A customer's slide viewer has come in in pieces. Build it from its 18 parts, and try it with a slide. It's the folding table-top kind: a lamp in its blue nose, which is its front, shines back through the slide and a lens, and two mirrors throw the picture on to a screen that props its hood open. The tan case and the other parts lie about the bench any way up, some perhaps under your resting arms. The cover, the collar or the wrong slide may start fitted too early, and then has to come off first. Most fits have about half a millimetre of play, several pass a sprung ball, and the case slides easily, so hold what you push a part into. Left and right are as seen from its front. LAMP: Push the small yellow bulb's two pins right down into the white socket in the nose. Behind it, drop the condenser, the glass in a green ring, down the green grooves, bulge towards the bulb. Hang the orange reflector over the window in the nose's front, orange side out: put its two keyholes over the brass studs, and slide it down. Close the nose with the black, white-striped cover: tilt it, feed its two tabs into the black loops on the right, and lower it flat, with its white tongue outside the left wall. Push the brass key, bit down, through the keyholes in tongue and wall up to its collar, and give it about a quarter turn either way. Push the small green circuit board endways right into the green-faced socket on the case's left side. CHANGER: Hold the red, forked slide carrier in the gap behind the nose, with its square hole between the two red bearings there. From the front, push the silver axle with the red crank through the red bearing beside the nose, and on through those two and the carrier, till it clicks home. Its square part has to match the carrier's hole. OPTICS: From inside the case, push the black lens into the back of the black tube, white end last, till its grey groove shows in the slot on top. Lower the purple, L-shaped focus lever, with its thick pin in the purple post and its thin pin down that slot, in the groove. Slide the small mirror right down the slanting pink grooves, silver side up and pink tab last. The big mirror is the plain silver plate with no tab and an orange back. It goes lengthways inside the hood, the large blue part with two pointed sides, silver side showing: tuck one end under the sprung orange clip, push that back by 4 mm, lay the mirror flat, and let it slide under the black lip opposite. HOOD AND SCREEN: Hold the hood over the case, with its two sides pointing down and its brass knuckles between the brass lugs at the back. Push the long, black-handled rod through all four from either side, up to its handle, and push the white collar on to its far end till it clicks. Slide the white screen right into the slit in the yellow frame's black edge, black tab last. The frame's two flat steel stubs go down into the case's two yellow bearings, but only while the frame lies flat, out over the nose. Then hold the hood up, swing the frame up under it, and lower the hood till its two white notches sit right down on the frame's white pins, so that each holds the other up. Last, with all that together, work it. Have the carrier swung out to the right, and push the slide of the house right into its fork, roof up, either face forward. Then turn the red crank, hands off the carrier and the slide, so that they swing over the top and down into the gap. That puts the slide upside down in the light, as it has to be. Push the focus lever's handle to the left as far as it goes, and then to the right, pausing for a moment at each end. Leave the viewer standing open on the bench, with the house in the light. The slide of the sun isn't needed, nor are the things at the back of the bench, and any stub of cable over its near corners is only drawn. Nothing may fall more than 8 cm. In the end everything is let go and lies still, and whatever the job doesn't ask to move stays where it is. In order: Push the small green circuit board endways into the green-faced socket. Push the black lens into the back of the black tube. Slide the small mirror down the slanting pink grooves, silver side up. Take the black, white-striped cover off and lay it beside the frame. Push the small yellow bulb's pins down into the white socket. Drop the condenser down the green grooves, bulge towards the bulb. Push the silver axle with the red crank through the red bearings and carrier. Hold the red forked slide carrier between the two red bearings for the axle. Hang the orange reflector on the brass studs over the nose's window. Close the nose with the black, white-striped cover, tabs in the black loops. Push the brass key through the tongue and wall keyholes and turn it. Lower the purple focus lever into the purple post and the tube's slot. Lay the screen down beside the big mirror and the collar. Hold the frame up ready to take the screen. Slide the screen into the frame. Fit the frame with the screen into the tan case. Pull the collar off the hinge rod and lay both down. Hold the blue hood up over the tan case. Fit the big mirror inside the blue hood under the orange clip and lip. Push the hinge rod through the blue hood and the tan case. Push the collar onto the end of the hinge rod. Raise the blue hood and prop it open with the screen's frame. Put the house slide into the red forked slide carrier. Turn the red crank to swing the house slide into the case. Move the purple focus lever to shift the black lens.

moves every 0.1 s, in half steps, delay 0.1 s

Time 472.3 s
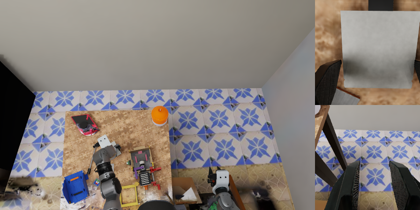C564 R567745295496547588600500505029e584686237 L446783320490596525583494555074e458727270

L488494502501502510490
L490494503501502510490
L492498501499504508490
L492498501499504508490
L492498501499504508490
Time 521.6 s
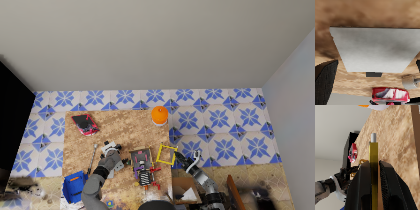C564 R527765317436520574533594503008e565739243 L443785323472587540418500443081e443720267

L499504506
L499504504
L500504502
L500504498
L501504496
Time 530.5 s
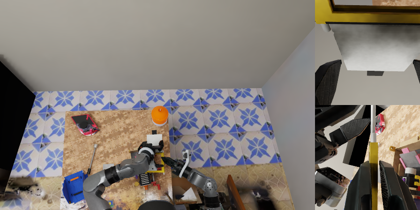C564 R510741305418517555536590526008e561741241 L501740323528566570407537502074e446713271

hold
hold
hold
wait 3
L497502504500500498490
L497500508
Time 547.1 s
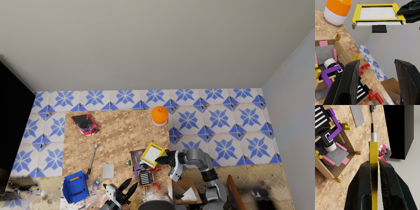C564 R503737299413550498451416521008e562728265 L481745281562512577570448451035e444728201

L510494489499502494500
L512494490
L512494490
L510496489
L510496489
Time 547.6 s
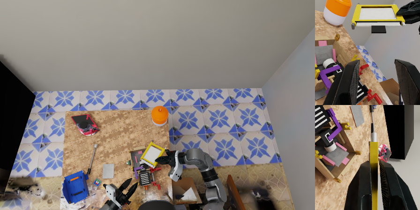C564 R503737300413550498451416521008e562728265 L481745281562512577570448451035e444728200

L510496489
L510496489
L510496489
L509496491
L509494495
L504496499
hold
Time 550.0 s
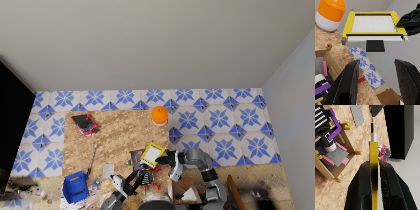C564 R503737300413550498451416521008e562728265 L488743290564510576568447450035e444735210

hold
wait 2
L503502507
L507500509498502498500
L508502511
L507504509
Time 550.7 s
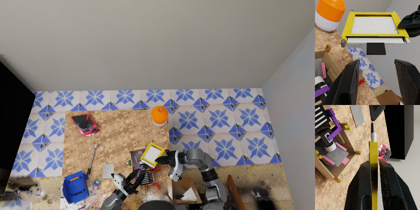C564 R503737300413550498451416521008e562728265 L489743291564510576568446450035e444736212

L507504509
L507502509
L507502509
L507502509
L507502509
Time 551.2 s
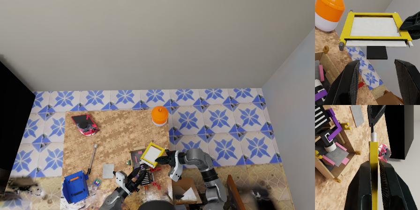C564 R503737300413550498451416521008e562728265 L490743293565510576567445450035e444738214

L509502509
L509504509
L507504509
L507504509498500500500
L507502509
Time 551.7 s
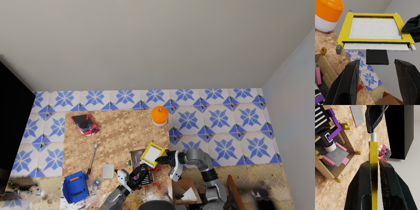C564 R503737300413550498451416521008e562728265 L492744295565510576567445450035e445739217

L508502511
L507502509
L505502505
hold
L502498502502500500465
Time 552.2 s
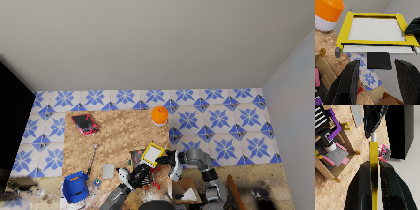C564 R503737300413550498451416521008e562728265 L493744297565511575567444451035e446740219

L500498502502500500465
L500498502502500500478
L500498502502500502478
L500498502502500502478
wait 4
L503498505
L505498509
L507498509
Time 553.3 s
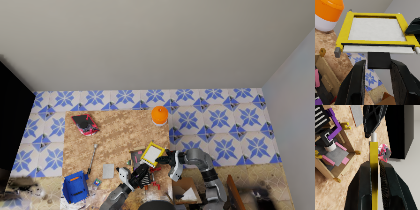C564 R504737300413550499451416521008e562728265 L493744297565511575567444451022e446740219

L509500509
L508500511
L507500509
L505500505
L504500503
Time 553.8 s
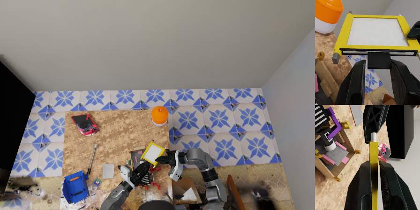C564 R504737300413550499451416521008e563728265 L494744299565511576567445451022e446741221

L504500503
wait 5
R498500500
R500500500
R500500500500500500514
R498498500500500500512
R498498500500500500509
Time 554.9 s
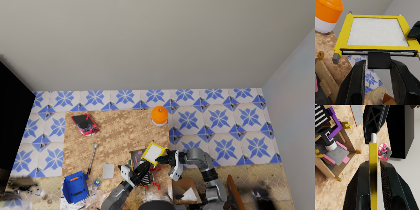C564 R504737300413550498451416521014e563728265 L495744299565511575567444451022e447741222

hold
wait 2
R512494502
R520488501
R530482502
R534480501
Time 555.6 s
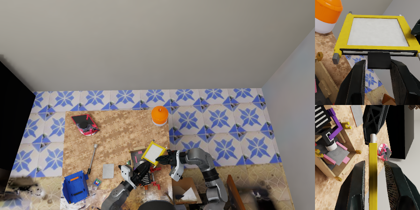C564 R505736300413550498451416522019e564727265 L495744299565511575567444450022e447742222

R534480501
R532482503
R522488503e520480499 L491510493505508505490
R512494504e516482498 L484520486511518510490
R506500503 L469536477522532517490
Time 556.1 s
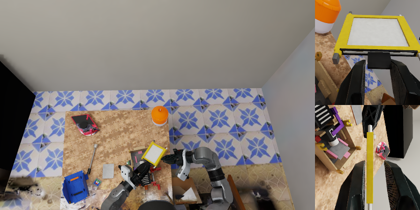C564 R511733300413550498451416521019e567724265 L495745299567510573565446447022e446741222

L461544474531542523490
R506500503 L454554469535548525490
R506500503 L452556467536550528490
R506500503 L452556467536552528490
R506500503 L454558467536550528490
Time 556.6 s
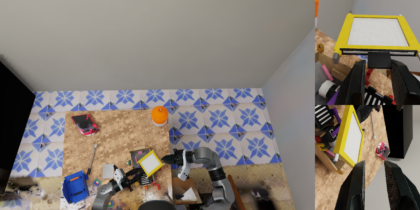C564 R511733300413550498451415521019e568723265 L487754292587507549549470418022e441738224

R506500503 L458552470531544525490
R504500503 L462546472525536522490
R503500505 L471534478518528517490
R506502503 L478526485512520512490
R506502503 L485514494507510505490
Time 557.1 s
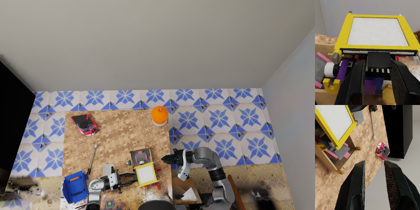C564 R511733300413550498451415521019e568723265 L481764286596514523524495403022e441739233

R506500503 L490506501
R505502505 L493500503
R506502503 L495498505
R506502503 L497496508
R504500503 L497496508
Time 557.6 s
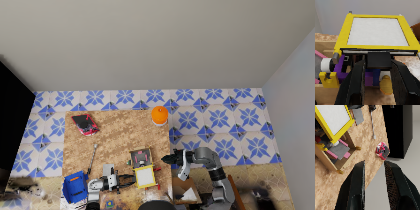C564 R511733299413550498451415521019e568723265 L480765284597515519520497402022e442739235

R504500503 L495496507
R504502503 L495496507
R506502503 L497496508
R506502503 L497496508
R505502505 L497496508
R505502505 L495496505
R505502505 L495496505
R504500503 L497496506
R504500503 L497496506
R504502503 L497496506
R504502503 L495496505
R504500503 L495498505
R504502503 L495498505
R504502503 L495498505
R504500503 L497496506
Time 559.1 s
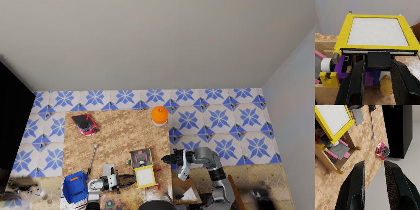C564 R511733300413550498451415521019e568723265 L480765285597515519520497402022e442739235

R504502503 L497496506
R504502503 L497496506
R506502503 L495498505
R506502503 L495498505
R504502503 L495498505
R504502503 L497496506
R504502503 L497496506
R506502503 L497496506
R506502503 L497496504
R504502503 L497496504
R504502503 L497498504
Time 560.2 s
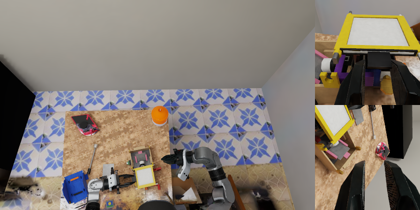C564 R511733300413550498451415521019e568723265 L480765285597515519520497402022e442739235

R504502503 L500500500
R504502503
R504502503
R504502503
R504502503
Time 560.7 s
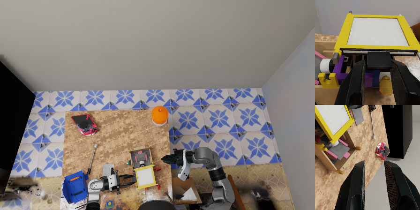C564 R511733300413550498451415521019e568723265 L480765284597515519520497402022e442739235

R504502503
R504502503
R504500503
hold
L495504507498500500490
L492506511
L490508513
L493506509
L495506507e493492517
L497508508e493492519
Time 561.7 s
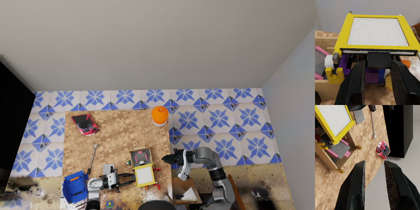C564 R511733300413550498451416521019e568722265 L479767286597516519520496402022e443739237

L497510508
L499510508
L499506506
hold
hold
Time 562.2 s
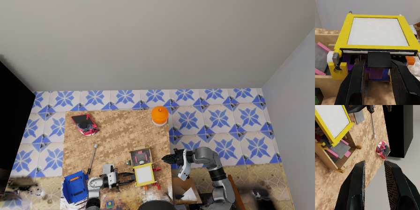C564 R511733300413550498451416521019e568722265 L478768287597516520520496402022e443739240

hold
hold
hold
hold
hold
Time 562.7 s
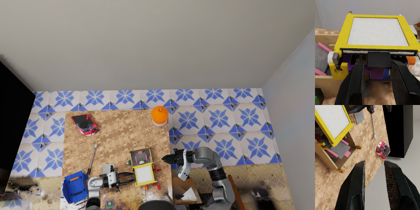C564 R511733300413550498451416521019e568722265 L478768288597515520520497402022e443739240

L500502500
L500504498500502500490
L500508498
L500512500
L500514500
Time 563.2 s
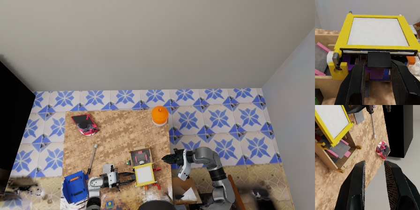C564 R511733300413550498451416521019e568722265 L479769288597515519520497402022e443739241

L498516500
L496512497
L496506499e493494505
Le490494501
hold
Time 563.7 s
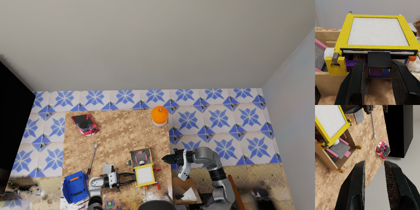C564 R511733300413550498451416521019e568722265 L479771287597515518519497402022e445740244

hold
hold
hold
L494502499499498504490
L490502499499498508490
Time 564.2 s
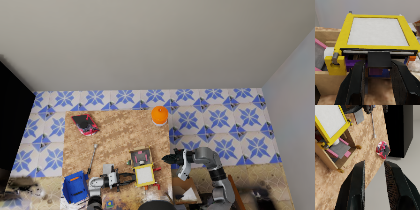C564 R511733300413550498451416521019e568722265 L479771287597515518519497402022e444739244

L492502499496500514490
L498502498495500519490
L500502498496500516490
L502504498497500510490
L502504500
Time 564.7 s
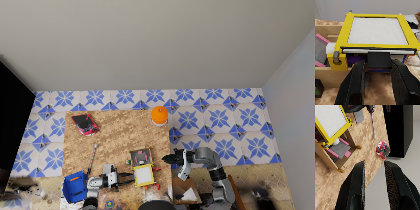C564 R511733300413550498451416521019e568722265 L477771287595524519520497402022e440736240

hold
hold
hold
hold
hold
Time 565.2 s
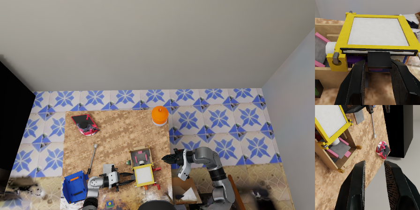C564 R511733300413550498451416521019e568722265 L478771287595525519520496402022e440736240

hold
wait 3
L498504500
L498510500
L500510502
L500506502
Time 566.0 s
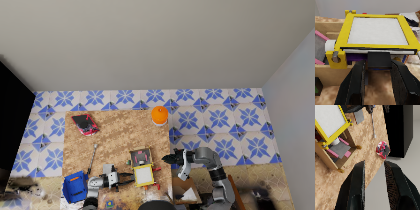C564 R511733300413550498451416521019e568722265 L477772287595526519520496402022e440737241

hold
hold
hold
hold
L504500503
L506500501
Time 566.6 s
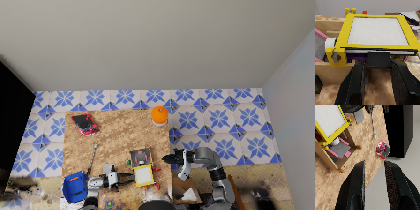C564 R511733300413550498451416521019e568722265 L477772287595526518520496402022e440737241

L508500501
L508500501
L506500501
L506500501
L504500499
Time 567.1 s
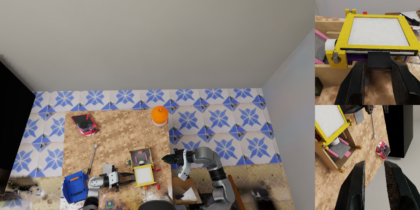C564 R511733300413550498451416521019e568722265 L478772287595526518520497402022e440737241

L504500501
hold
hold
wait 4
L500500500
L500500500
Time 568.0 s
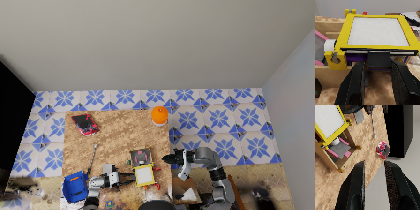C564 R511733300413550498451416521019e568722265 L478773287595526518520496402022e440737241

hold
hold
L498500500
L496500499
L496500499
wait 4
L496500499
L494500499
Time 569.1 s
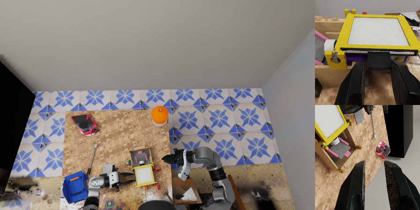C564 R511733300413550498451416521019e568722265 L478773287595525518520496402022e441737241

L496500499500500500514
L496500499500500500509
L498500500500500500507
hold
hold
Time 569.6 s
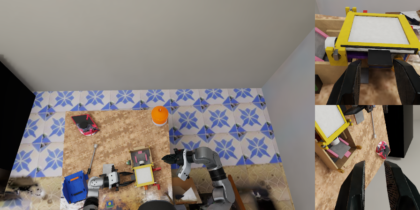C564 R511733300413550498451416521019e568722265 L477773287595526519520496402031e440737241

hold
L490494499
L478492497
L460490496495498503500
L444492496491494505500
L429498504472484512500
L418506510453474519500
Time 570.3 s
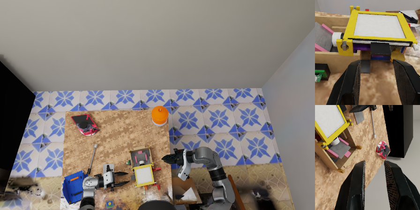C564 R511733300413550498451416521019e568722265 L470771287594528519522493403031e438734241

L409510515441466528495
L415514516441462532495
L417516514442460538500
L417516512445458543500e470438510
L419514512449458545500
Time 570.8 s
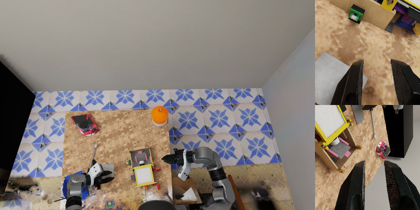C564 R511733300413550498451416521019e568722265 L451773291577558526551467421027e430724241

L420516510451456547500
L420520507452454550500
L415518504454454554500
L409518501455454558500
L405518498457452560500
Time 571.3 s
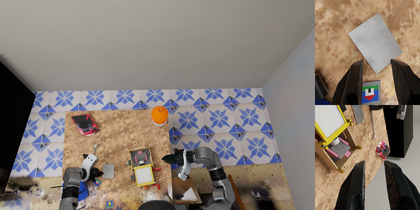C564 R511733300413550498451416521019e568722265 L435775295545587521583469453027e428715247

L410518493462454555500
L415516490464456551500
L427510489472466542500
L439506489477472535500
L455502487486484524500
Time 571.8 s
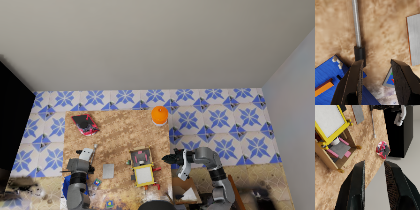C564 R511733300413550498451416521019e568722265 L423778297511599507598490483027e433714258

L469500489492492515500
L479498495497498510500
L482498497497498508500
L486496500499500506500
L488496500499500506500
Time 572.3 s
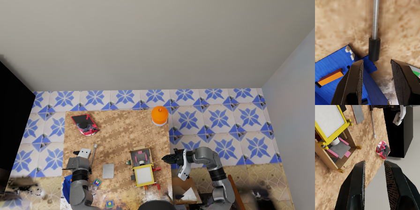C564 R511733300413550498451416521019e568722265 L419778295505600502599496489027e435715261

L486494500499500506500
L484494498499500508500
L484496498499500508500
L486496500499500508500
L484496498499500506500
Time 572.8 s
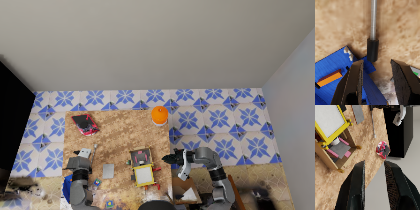C564 R511733300413550498451416521019e568722265 L420778295505600502599495489027e435715261

L484496498499500506500
L486494500501500506500
L484496498499500508500
L484496498499500506500
L486496498499498506500
